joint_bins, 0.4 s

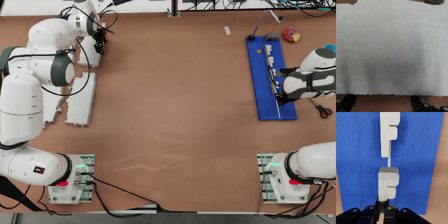R joints 3 -5 -6 -163 -3 148 -2, 310 -543 69, -17 -1 -98, 2 -100 0, 10. L joints -14 55 10 -76 -11 129 -87, 724 433 5, -2 3 -100, 100 -9 -3, 88. Camera -64 18 1047, 33 2 -94, -1 -100 -2

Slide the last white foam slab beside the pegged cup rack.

128 128 128 128 128 128 128 1 129 127 129 125 128 131 126 255
